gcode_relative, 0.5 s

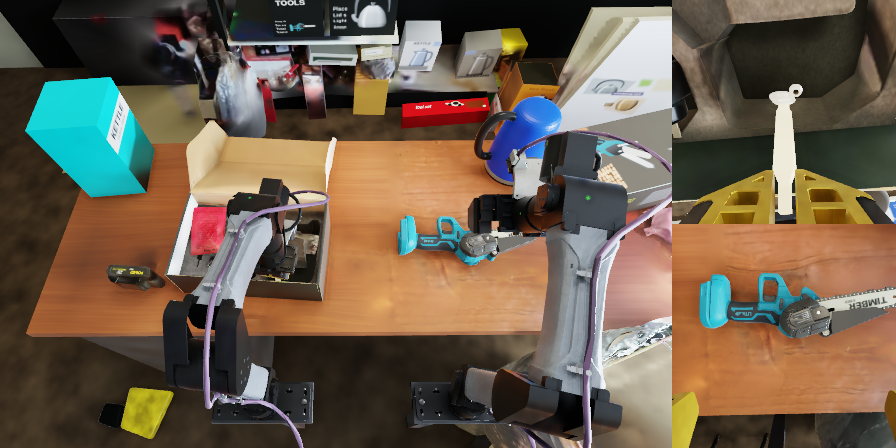R 276 -256 304, 45 1 -89, -2 -100 -2, 93. L 247 182 127, -4 1 -100, -16 -99 -1, 6. Camera -83 35 923, 49 2 -87, 0 -100 -2

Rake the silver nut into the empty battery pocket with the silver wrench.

T2 G91 G1 X-1.9 Y-7.9 Z-0.8 A0.0 B0.1 C-5.7 S0.0
